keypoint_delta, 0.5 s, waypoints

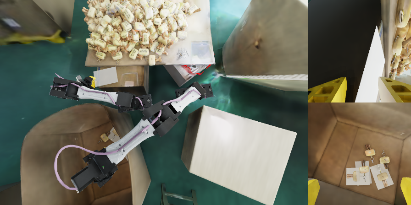R -326 602 -245, -54 73 -42, -61 0 79, 93. L -520 864 287, 49 46 74, 24 -89 40, 35. Camera 866, -8 99 13, 100 8 0

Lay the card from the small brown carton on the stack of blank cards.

R500500500503500496497500503 L502501504492526490506474513
